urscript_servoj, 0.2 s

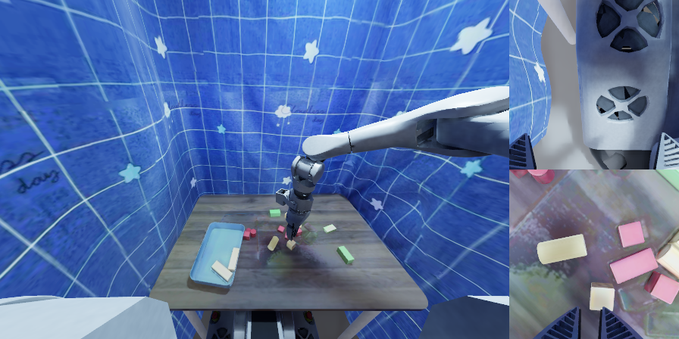R joints 33 -39 -120 -106 132 -59 -34, 275 -129 94, 1 2 -100, 70 -71 0, 17. L joints 117 0 0 -106 -1 55 1, -89 241 -283, 7 2 -100, 1 -100 -2, 119. Base. Camera -121 23 648, 87 1 -49, 0 -100 -1
servoj([0.5769, -0.6877, -2.1022, -1.8487, 2.3068, -1.0339, -0.5963]) # right
rq_move(218) # right
servoj([2.0421, 0.0083, -0.0072, -1.8489, -0.0126, 0.9572, 0.0208]) # left
rq_move(2) # left
set_base([0.000, 0.000, 0.0000])

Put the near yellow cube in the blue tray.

servoj([0.5735, -0.6862, -2.1029, -1.8415, 2.3063, -1.0338, -0.5946]) # right
rq_move(134) # right
set_base([0.000, 0.000, 0.0002])
